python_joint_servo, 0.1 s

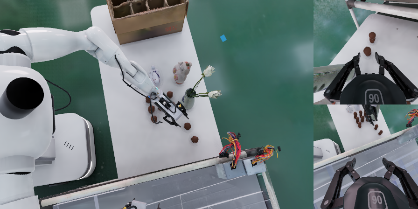R joints 136 -8 -88 73 -65 -93 12, 342 -353 339, 27 44 -85, 94 -32 13, 95. L joints -78 68 83 -56 122 18 -75, 578 -19 78, 53 -49 -69, -78 -60 -17, 56. Camera 404 -215 1333, 4 24 -97, 99 -15 0
right.servo_j([2.376, -0.135, -1.541, 1.281, -1.134, -1.631, 0.217])
right.gripper.move(0.095)
left.servo_j([-1.368, 1.193, 1.447, -0.984, 2.134, 0.320, -1.317])
left.gripper.move(0.056)

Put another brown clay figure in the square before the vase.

right.gripper.move(0.094)
left.servo_j([-1.390, 1.245, 1.501, -0.870, 1.963, 0.267, -1.180])
